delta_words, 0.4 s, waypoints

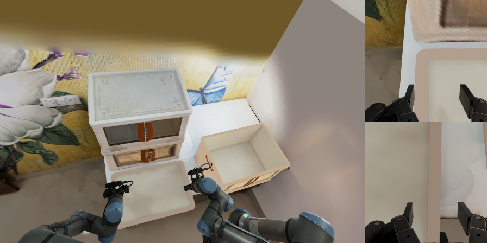R 221 1226 378, -11 95 28, 96 2 29, 58. L -235 1253 366, -18 75 63, 96 1 27, 58. Camera 1342, 11 81 57, 99 -13 0

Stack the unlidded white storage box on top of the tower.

R right 23 up 160 away 35 tipaway 9 ccw 5 tipleft 7 close 1 L right 123 up 61 away 31 tipaway 5 tipleft 1 close 1
